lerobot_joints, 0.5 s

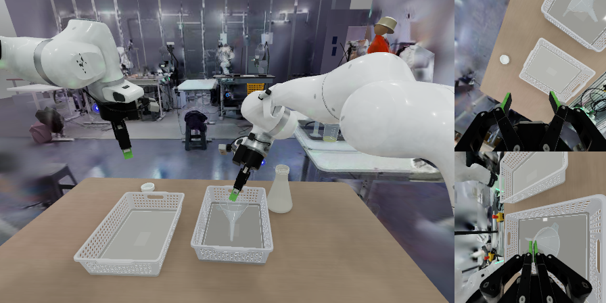R joints 7 35 14 -83 28 91 -67, 526 -92 109, -54 43 -72, 79 -2 -61, 6. L joints -12 -7 -7 -114 3 116 41, 531 235 267, 17 1 -99, -84 -52 -15, 88. Camera -93 -94 532, 92 3 -39, 3 -100 -1
{"right_j1.pos": 6.7, "right_j2.pos": 35.0, "right_j3.pos": 14.0, "right_j4.pos": -83.3, "right_j5.pos": 28.1, "right_j6.pos": 90.6, "right_j7.pos": -67.3, "right_grip.pos": 6, "left_j1.pos": -12.0, "left_j2.pos": -7.1, "left_j3.pos": -7.2, "left_j4.pos": -114.1, "left_j5.pos": 2.7, "left_j6.pos": 115.5, "left_j7.pos": 40.8, "left_grip.pos": 100}

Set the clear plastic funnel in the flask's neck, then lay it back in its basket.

{"right_j1.pos": 6.7, "right_j2.pos": 36.5, "right_j3.pos": 13.8, "right_j4.pos": -83.2, "right_j5.pos": 28.0, "right_j6.pos": 91.0, "right_j7.pos": -67.7, "right_grip.pos": 0, "left_j1.pos": -12.0, "left_j2.pos": -7.1, "left_j3.pos": -7.2, "left_j4.pos": -114.1, "left_j5.pos": 2.7, "left_j6.pos": 115.5, "left_j7.pos": 40.8, "left_grip.pos": 100}
